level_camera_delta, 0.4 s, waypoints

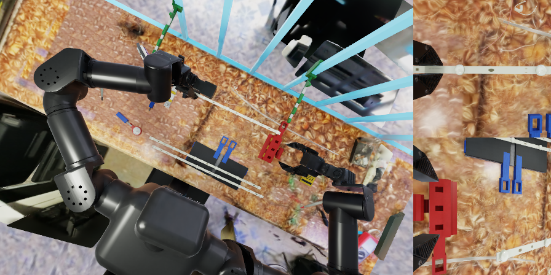R 344 881 -90, -45 87 22, 43 -1 90, 76. L -45 899 177, 19 98 -9, -45 0 -89, 11. Camera 996, 0 100 -2, 100 0 0

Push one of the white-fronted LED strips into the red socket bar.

R521534492494500489499 L497531510508500515489
